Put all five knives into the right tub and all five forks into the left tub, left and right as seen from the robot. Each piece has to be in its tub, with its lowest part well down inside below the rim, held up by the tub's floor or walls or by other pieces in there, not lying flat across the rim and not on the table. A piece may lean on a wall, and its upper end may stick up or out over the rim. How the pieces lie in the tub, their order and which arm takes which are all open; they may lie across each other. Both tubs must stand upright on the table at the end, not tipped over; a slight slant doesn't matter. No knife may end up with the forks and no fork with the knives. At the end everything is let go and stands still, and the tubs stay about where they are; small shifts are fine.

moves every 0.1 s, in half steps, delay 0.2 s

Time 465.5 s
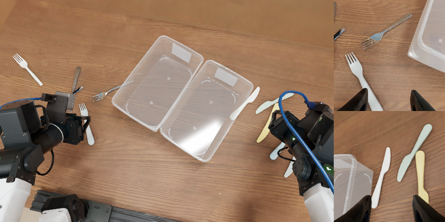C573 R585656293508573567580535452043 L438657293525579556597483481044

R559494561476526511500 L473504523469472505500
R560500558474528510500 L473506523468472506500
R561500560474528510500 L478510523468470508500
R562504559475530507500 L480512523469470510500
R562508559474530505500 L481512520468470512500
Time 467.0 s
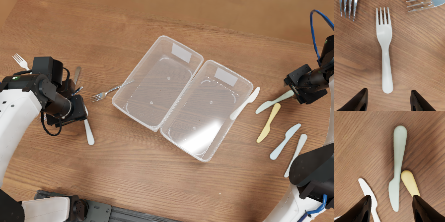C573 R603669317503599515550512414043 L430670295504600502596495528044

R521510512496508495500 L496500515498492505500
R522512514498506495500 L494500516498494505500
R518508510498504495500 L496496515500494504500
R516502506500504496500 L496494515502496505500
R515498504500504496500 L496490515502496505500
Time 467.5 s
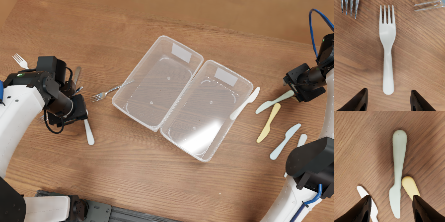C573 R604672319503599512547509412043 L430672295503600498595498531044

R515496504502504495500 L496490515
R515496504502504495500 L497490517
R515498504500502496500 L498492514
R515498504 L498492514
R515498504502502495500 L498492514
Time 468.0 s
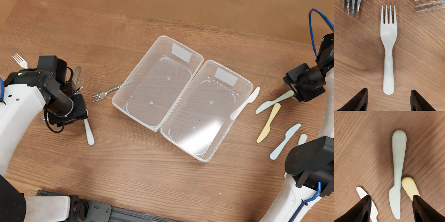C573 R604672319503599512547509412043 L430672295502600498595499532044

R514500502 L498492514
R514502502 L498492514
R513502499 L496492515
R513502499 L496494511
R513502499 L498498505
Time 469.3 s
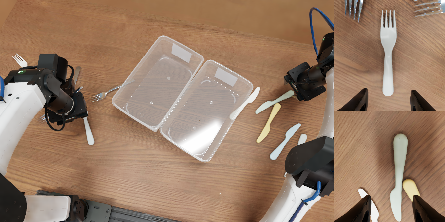C573 R605672320504599513547509412043 L430672297501600498594500533044

R505500498
R505500498
R505500498
R505500498
R510522498496502500500 L502516490
R515544495494502501500 L506534475
R516572497489504505500 L508562464
R511586495485504507500 L507570457
R506586495485502507500 L506562464
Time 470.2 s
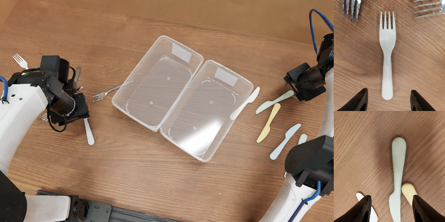C573 R607674320505599512547508412043 L430675296500600499594500533043

R505548502493502503500 L504540474
R505524506 L501534478
R506518508502502499500 L501536482
R503524503 L502540479496500500500
R499530494495502502500 L501540478493500499500
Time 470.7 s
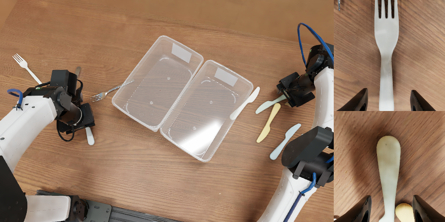C573 R607688318501600504546503411043 L431684293500600500594500533043

R498534492493502503500 L499536478493500499500
R498532492493502503500 L499534478493500499500
R499530494495502502500 L500532480
R498526496 L499532478
R498530495495500502500 L501532478493500499500
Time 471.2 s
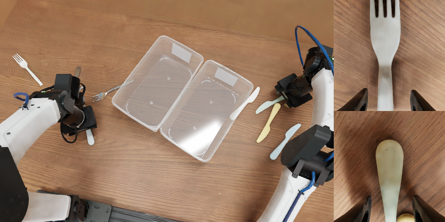C573 R607692318501600503545502411043 L431689293500600499594500533043

R498530495 L501524478493500499500
R498530495 L500520480
R498530495 L500520480
R498530495 L500520480
R498530495 L500520480
R498530495 L500520480
R498530495 L500520480
R498530495 L500520480
R498530495 L500520480
R498530495495500502460 L500520480496500500460
R498530495495500502460 L500520480496500500460
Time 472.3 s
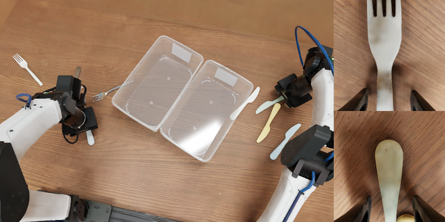C573 R607692318501600503545502411043 L431691292500600499594500533043

R496530495495500502482 L497520475494500501480
R494530496495500504484 L496520473492500502485
R494530496495500504484 L496520473492500502485
R494530496495500504484 L496520473492500502485
R494500496499500503490 L499490474492500502490
R493472494501500502490 L499462474492500502490
R489424494509498496490 L507416486496504500490
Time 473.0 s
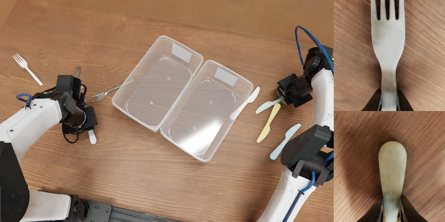C573 R608692318502600503545501411017 L432691293501600500594499533015

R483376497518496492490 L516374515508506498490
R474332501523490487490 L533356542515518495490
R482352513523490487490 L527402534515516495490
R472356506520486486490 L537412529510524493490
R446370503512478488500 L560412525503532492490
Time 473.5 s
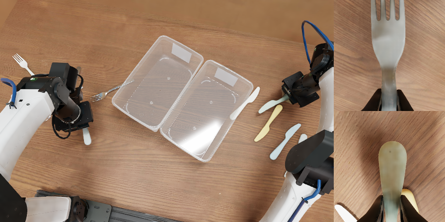C573 R607679316504600507545504411008 L434673291500600494596502528015

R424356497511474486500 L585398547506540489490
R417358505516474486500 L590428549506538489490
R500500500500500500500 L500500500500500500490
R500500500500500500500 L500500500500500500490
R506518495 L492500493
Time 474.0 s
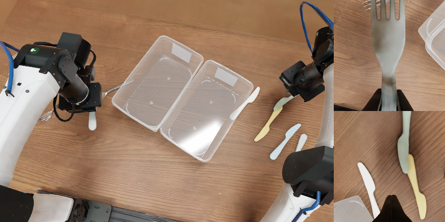C573 R596661315507599509555504416000 L447655298501600497600499509015

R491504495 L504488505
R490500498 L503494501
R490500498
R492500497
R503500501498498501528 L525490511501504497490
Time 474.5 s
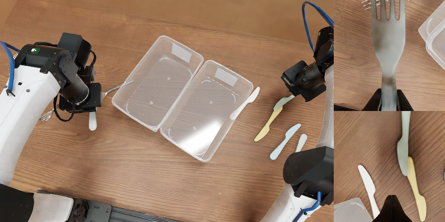C573 R598662314508599509553504416000 L446655298501600496599500510015

R511500504500498500528 L547484520501508497490
R518500511504498498517 L568486533500514496490
R529498515508496498500 L575494534498520495490
R537496518512498497500 L577496533497522493490
R540494519512498497500 L579498532498524492490
R537496518510496498500 L581498533498526490490
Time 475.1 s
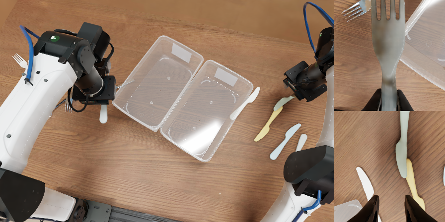C573 R600663315508599510553504416027 L456653304501600496600499500015

R533496520510496498500 L580498530497526488490
R531500521510496498500 L582504531497528488490
R531502521510496498500 L582506531499530487490
R531504521511494499500 L581508529499530487490
R528512518507494501500 L580522527497532488490
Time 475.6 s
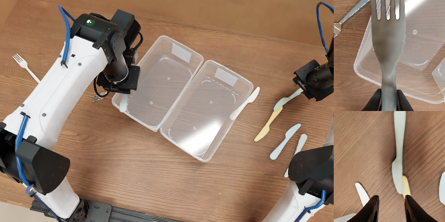C573 R608663317511598515553507415027 L472652311503600497599496484015

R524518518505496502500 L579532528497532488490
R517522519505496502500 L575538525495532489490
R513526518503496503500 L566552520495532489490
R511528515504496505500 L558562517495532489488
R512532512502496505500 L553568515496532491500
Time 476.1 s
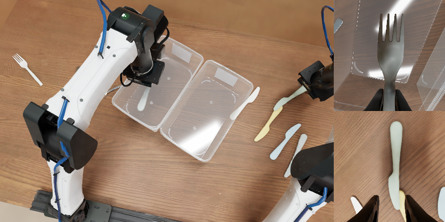C573 R614667318512598516553507416027 L488657318507600496594492466006

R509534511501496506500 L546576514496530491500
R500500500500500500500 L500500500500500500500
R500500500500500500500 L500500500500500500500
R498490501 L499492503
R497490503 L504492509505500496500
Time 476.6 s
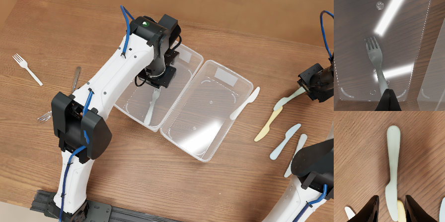C573 R616671319512598516553507415027 L495667321508599493589490455000

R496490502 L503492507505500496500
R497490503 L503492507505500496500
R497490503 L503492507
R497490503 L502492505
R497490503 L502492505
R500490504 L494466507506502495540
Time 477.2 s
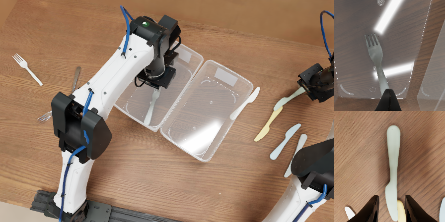C573 R616671319512598516553507415027 L494667320507599492589490455000

R502490508 L488440508507504492540
R505492511504498500500 L464428512510512489524
R506494513506500499500 L443426515515518484500
R508500512 L423426515516522482500
R507506510 L414438509513526481500
R504510509 L417456507513530481500
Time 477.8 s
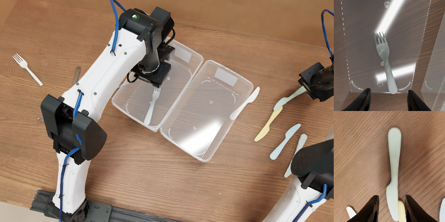C573 R616670320513598517553508416027 L489660322509599496587490451038

R504512509501500502500 L418472502511532482500
R503512507 L446482498509526485500
R503514507 L448484497510526484500
R502510505 L443486500513528481500
R502508505501498502500 L427486498515530480500
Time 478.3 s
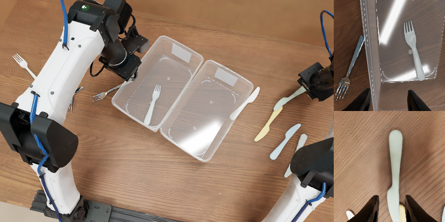C573 R617672320513598517553508415027 L472654325516599501580487441038

R502506505 L443484500512524483500
R502510505 L448494497512526483500
R502512505502498504500 L449508499516528482500
R502514505501498506500 L437518498518530481500
R502518505501498506500 L439534497518530481500
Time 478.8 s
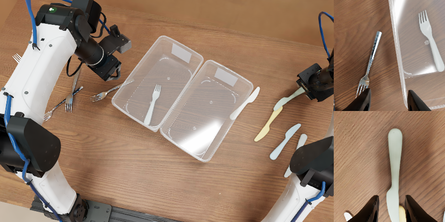C573 R617674320512598516553507415027 L459656327523597505571486431038

R501518506501496506500 L454546495519532480500
R499514507501496506500 L470550492518532481500
R497506508502496505500 L486530489514526483500
R497506508502496505500 L496522491513520485500
R497504508502496505500 L503524492511516486500
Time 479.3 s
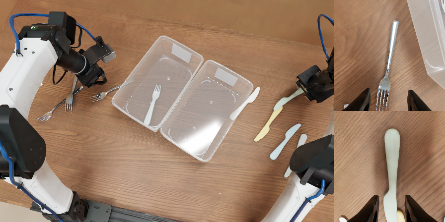C573 R618676320512598514553506415027 L447667329531595509560488421038

R497506508502496505500 L504526489508514488500
R497506508502496505500 L501522488508512488500
R496504506502496505500 L502520490506510489500
R497502508504496505500 L501518488504508489500
R499502507504498505500 L502516490504506489500
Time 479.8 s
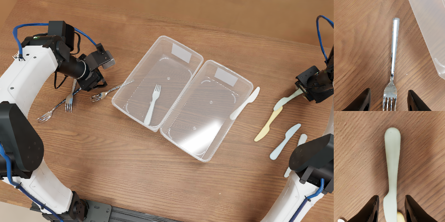C573 R618678320511598514553506415027 L446673329535593512553490416038

R498502505502498505500 L501520488502506490500
R496504506502498505500 L501520488502506490500
R496504506502498505500 L501522488502506490500
R496502506502496505500 L501518488500504491500
R496502506504496505500 L501512488498504490500
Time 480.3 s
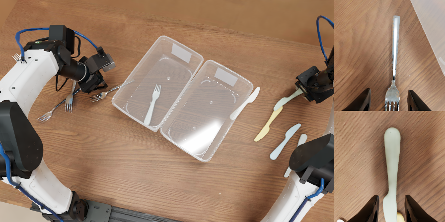C573 R618678320510598514553506415027 L446676329536592513551492414038

R497502508504498505500 L501510488499502489500
R496502506502498505500 L502510490499502489500
R495502504502498505500 L501510488498502492500
R495500504502498505500 L503510488498502492500
R496500506502498505500 L503510488498502492500
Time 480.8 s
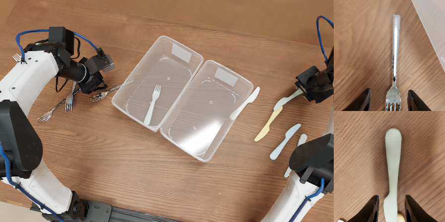C573 R618678320510598514553507416027 L446677329537592514551493414038

R496500506502498505500 L503510488498502492500
R496500506504498505500 L504508489498502492500
R498500505504498505500 L504508489498502492500
R498500505 L503504492498502492500
R495500502 L501504493499502494500
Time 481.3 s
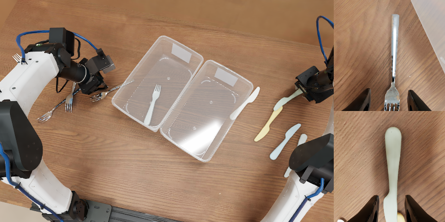C573 R618678320510598514553507416027 L446677329538592514550492414038

R495500504 L501504493499502494500
R495500504 L501506493499502494500
R495500504 L501506493499502494500
R495500504 L501506493
R495500504 L501506493
R495500504 L500506491
R495500504 L499504494
R497500503
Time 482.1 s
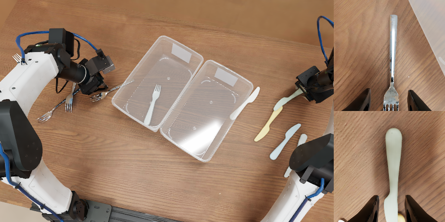C573 R618678321509598515553508416027 L446678328539591513550491414038

hold
hold
hold
R507512506 L513510505
R515526509502498499500 L523520512500502500500
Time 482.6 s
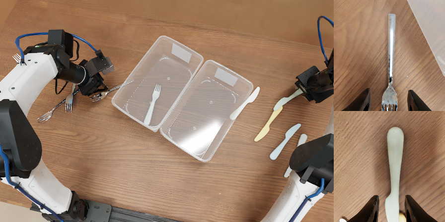C573 R618678321508598515553509416027 L446678328540591513549490414038

R515544509 L528538509497504499500
R510552508498500501500 L530552504496504500500
R500556500493500503500 L530552499494504501500
R498546501493500503500 L523536494494502501500
R498530501 L516532493494502501500
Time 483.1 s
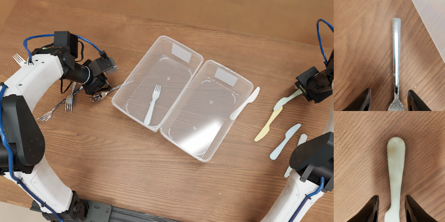C573 R620684322509598517553510416027 L448683331541590515547493412038

R499514503500498500500 L509530491494500501500
R498512501 L508532490492500502500
R494516496 L509532487492500502500
R493520494496500502500 L508528490494500501500
R492516493 L508528490494500501500
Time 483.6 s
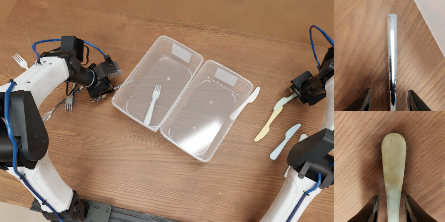C573 R620690322507599514554508416027 L450688330541590512546491412038

R492518493 L508528490492500502500
R492520493 L508524490494502501500
R492520493 L509520491
R491520491495500502500 L509520491495500502500
R492520493495500502500 L508520490495500502500
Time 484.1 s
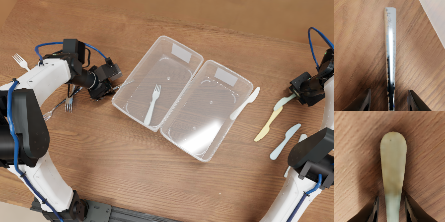C573 R620691322507599515554508416027 L450690329541590512546490412038

R492520493495500502500 L508520490493500503500
R492520493495500502500 L508520488493500503500
R492520493495500502500 L508520488493500503500
R492520493495500502500 L508520488493500503500
R492520493495500502500 L508520488493500503500
R492520493495500502500 L508520488493500503500
R492520493495500502473 L508518488493500503462
R492520493495500502473 L506518489493500503462
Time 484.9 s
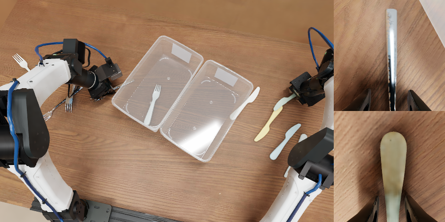C573 R620691322508599515554508416027 L450690330541590512546491412038

R490518493495500502485 L505518487493500503484
R490518493495500502485 L504516489493500503494
R493518494495500504485 L501516488493500503494
R493518494 L502516490493500503494
R491518495 L502516490493500503494
R494518496 L502516490493500503494
R493518494 L502516490493500503494
R491518495 L502516490493500503494
R493518494 L502516490493500503494
R493518494 L503516492495500502494
R492518497 L501516493495500502494
R493518494 L503516492495500502494
R489490494 L495492494495500502494
R483462492 L486470498495500502494
R464422492498498501490 L477430506497498503494
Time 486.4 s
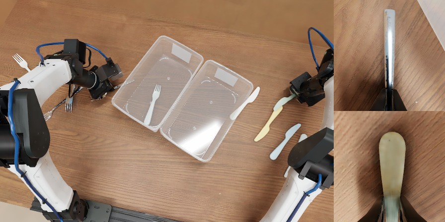C573 R620691322507599514554508416016 L450690329542590512546490412007

R451386503505496496490 L468394526507496506494
R432356505508492490490 L469362543519488507494
R444360517514492487490 L473384543523490507494
R439344517519488483490 L476366539527482510494
R426356496511486482490 L492354530525476511494
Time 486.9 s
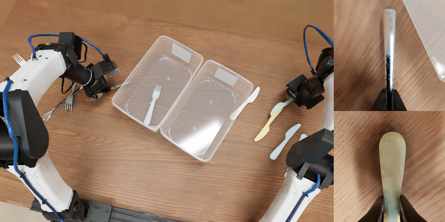C573 R611685316502600504556502417016 L449682326540592503547482414007

R410360482505484482490 L507336525526468513494
R407372483507484481490 L528346527529468511494
R414386491510486482490 L545370521527470510494
R427402485508490483490 L550394512521472508494
R454422486509496485490 L530416513518476505494
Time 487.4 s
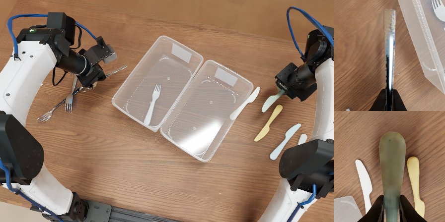C573 R594666316506600505566500425016 L451663329533593514558492419007

R451426485509496485490 L533422515520474504494
R441424481509494485490 L544422519522474505494
R425420479509490485490 L559420524525472506494
R441424485511492486490 L547422525526476504494
R442430485512494488490 L542428529527474501494
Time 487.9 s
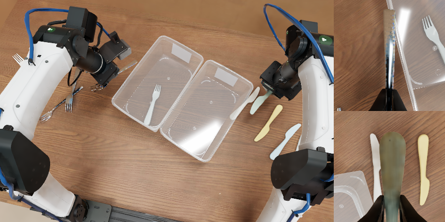C573 R581660313510599503571495430016 L462658328526595518567496426007

R440440479509494487490 L545436530527472501494
R429442475508494488490 L554440532528472503494
R441444481508494490490 L546442528524476500494
R442456483510494489490 L540460530524476500494
R441470481509494487490 L537484534522472501494
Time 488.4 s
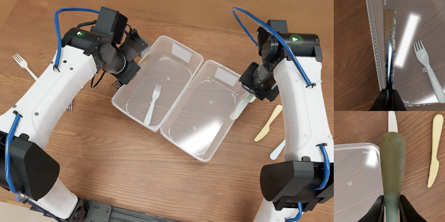C573 R566656310514599502576491436016 L475656329520594527574503433007

R435480479508494488490 L541504532521470502494
R449472488511494491490 L530512517512476503494
R460486494512496492490 L516530510508480503494
R467502495514498492490 L511538515508482503494
R465518492511498491490 L514550516508484503494
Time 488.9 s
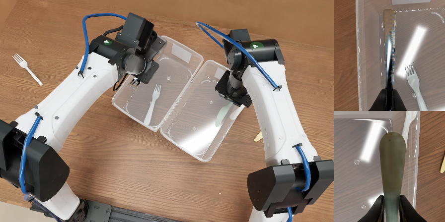C573 R552661306517599499580486442016 L486657333517591538580509441007

R472502491509498491490 L511538510506488504494
R479506497513498494490 L506538508505490502494
R486520504515502495490 L503540512507492501494
R488532497511502495490 L503548512507492501494
R488514497510500493490 L502542505503494503494
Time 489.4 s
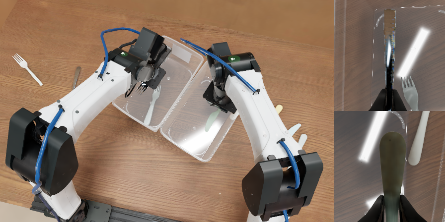C573 R547672305519598499581484444016 L489669334515590541583511446007

R490510502511500495490 L498534505503494503494
R494510507511500495490 L498520510507494501494
R498512505511502495490 L496518511507494501494
R497510503508502494490 L497516508505496502494
R497506503506500495490 L498512510505496502494
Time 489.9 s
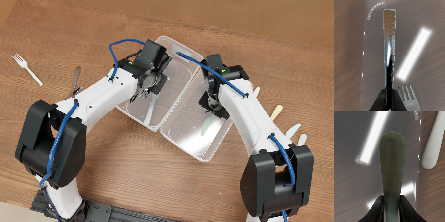C573 R545682304519598500581485443016 L490680334514590541584511447007

R496504506506500495490 L498506510507496501494
R496506506506500495490 L498502510507496501494
R497510503506500493490 L498502510507496501494
R496510502504500494490 L498502510507496501494
R496510502504500494490 L498502510505496502494
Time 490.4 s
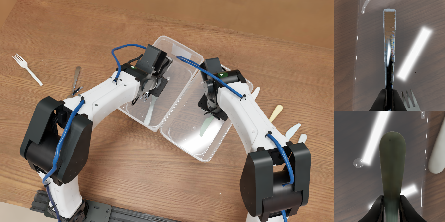C573 R545685304519598502581486443016 L490685334514590541584511447007

R497504503506500493490 L498498510504496500494
R497496503506500493490 L498492510506496499494
R498492505506500495490 L499486512506496499494
R498490505506500495490 L498484510506496499494
R498490505506500495490 L499484512506496499494
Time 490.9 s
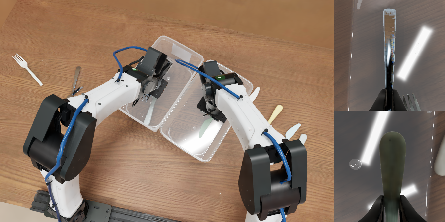C573 R544688304519598501581485443016 L490687334513591540584511447007

R498490505505500496490 L499484512506496499494
R498488505506500495490 L499484512506496499494
R499488507506500495490 L499484512506496499494
R498488505506500495490 L499484512506496499494
R499488507506500495490 L498484510506496499494
R499488507506500495490 L498486510506498499494
R499488507506500495490 L499486507
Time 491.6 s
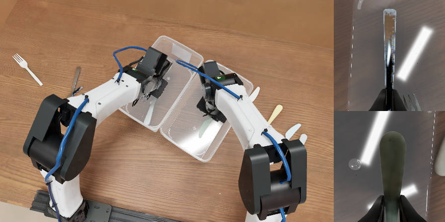C573 R544688304519598501581485443016 L490687334513590541584512447007

R499488507506500495490 L498488505
R499488507506500495490 L499488503
R498488505505500496490 L499488503
R499488503 L499488503
R499490503 L499488503
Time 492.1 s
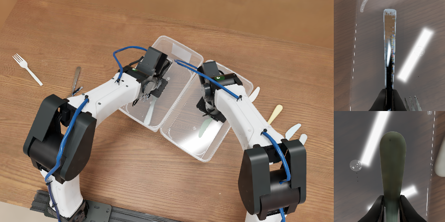C573 R544688304520598502580485443016 L490687335513590542584512448007

R502490504 L499488503
R499490503 L499488503
R499490503 L499490503
R499490503 L499488503
R499490503 L501488502
R499490503 L501488502
R499490503 L501488502
R499490503 L501488502
R499490503 L501488502
R499492503503500501527 L501490502502500499536
R499492503503500501527 L501490502502500499536
R499492503503500501519 L501490502502500499523
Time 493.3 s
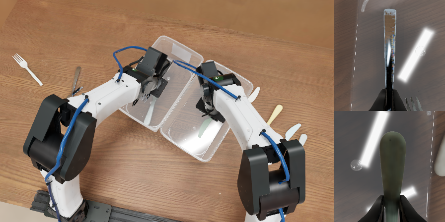C573 R544688304521598503580484442019 L490687335512590542585513448012

R499492503 L501490502
R499492503 L501490502
R499492503 L501492502
R501468502 L500466500
R501446502 L498442501
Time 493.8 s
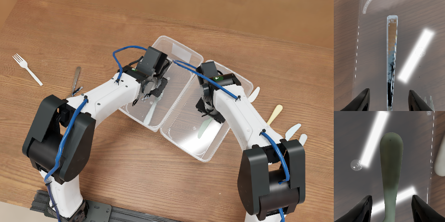C573 R544688304521598503580484442041 L490686335513590543585513448040

R502412504 L498398505502498499500
R501386517507500501500 L502360519505496496500
R506372522511500506500 L496340524503492492500
R510372522515500509500 L489338525498486490500
R520378515516502510500 L471354522493482490500
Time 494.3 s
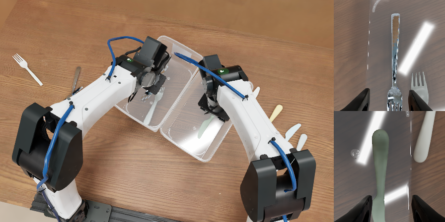C573 R545675302522598500580482443041 L488672332509592537584513448040

R527382512515502513500 L452368524490480487500
R542402510513502514500 L436418523488480488500
R548420509510500513500 L432466524489484490500
R549436506508500512500 L428506515481486493500
R531460506505498511500 L455514512484492494500
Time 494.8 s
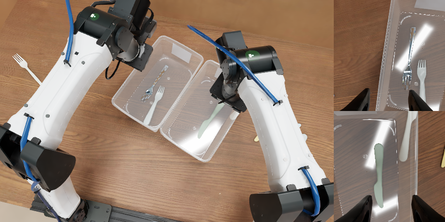C573 R549652304519598508579490440041 L478642334507593535590509458040

R540476506502498510500 L455520516486494493500
R551486501501496511500 L447532513484496494500
R569490502501498511500 L429540513480494496500
R553492500502498508500 L447538513483496497500
R548500500500496509500 L448544511483498497500
